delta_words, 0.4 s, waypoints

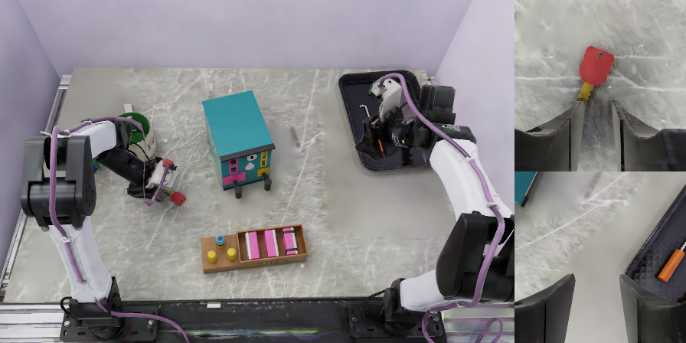R 272 794 548, -55 61 57, 73 2 68, 46. L -212 952 486, 66 74 -13, -23 3 -97, 26. Camera 975, 2 87 50, 100 -3 0

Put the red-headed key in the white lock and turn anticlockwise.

R right 0 close 1 L left 5 down 8 near 4 tipnear 2 tipleft 1 close 1
